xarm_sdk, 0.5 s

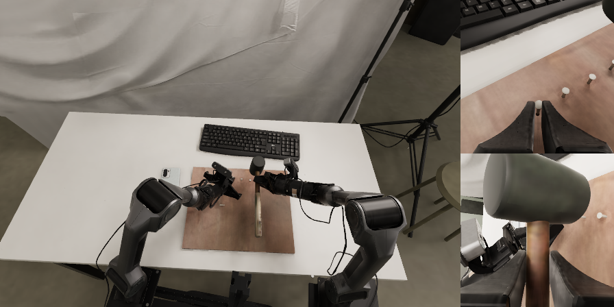R 339 -76 125, 40 80 -45, 3 -50 -86, 19. L 385 25 37, 66 -45 -60, -56 -83 0, 6. Camera -104 15 946, 56 2 -83, 5 -100 1
right.set_servo_cartesian([338.9, -76.4, 124.5, -117.5, -13.1, -20.1])
right.set_gripper_position(158)
left.set_servo_cartesian([384.6, 24.7, 37.0, 179.9, -53.3, -34.0])
left.set_gripper_position(48)

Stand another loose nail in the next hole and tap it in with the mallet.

right.set_servo_cartesian([338.9, -76.4, 124.6, -117.5, -13.1, -20.1])
right.set_gripper_position(0)
left.set_servo_cartesian([385.0, 24.4, 27.9, 180.3, -52.9, -34.6])
left.set_gripper_position(0)
